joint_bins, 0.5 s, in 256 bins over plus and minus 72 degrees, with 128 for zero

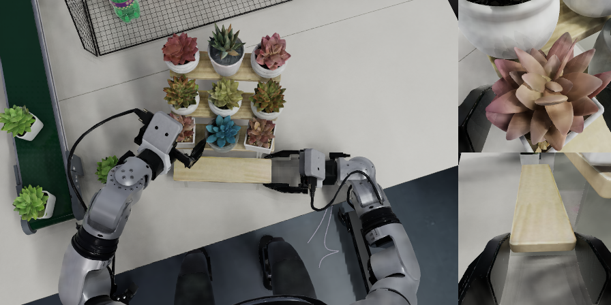R joints -28 -35 21 28 32 -15 71, 279 -71 39, 19 96 -19, 98 -19 -1, 51. L joints -46 50 -17 -10 -53 58 -12, 366 81 111, 62 -56 -55, -67 -74 0, 78. Camera 144 29 825, 23 -3 -97, -14 -99 0

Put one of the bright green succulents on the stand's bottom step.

128 128 128 128 128 128 128 27 156 140 152 103 113 131 139 246
